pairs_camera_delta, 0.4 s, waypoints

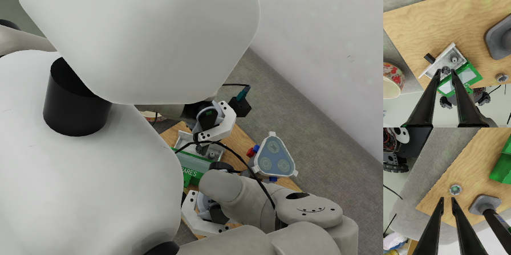R 47 180 804, 0 56 83, 22 -80 55, 11. L 17 38 908, 0 56 83, 42 75 -51, 18. Camera 819, 0 -56 -83

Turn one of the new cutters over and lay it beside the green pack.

R: position x=+0 y=+0 z=+0 grip=-1 | L: position x=+1 y=-11 z=-13 rotation rx=+0.1 ry=+0.2 rz=+0.1 grip=-18
